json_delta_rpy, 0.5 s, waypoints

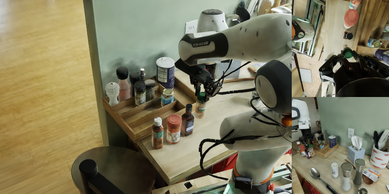R 318 47 166, -4 0 -100, 91 41 -4, 44. Camera -539 495 984, 73 -19 -66, -26 -97 -1

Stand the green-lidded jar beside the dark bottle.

{"arm": {"position": {"x": -7.8, "y": -8.5, "z": -40.8}, "rotation": {"roll": -0.3, "pitch": -2.4, "yaw": -0.2}, "grip": 0.04}}
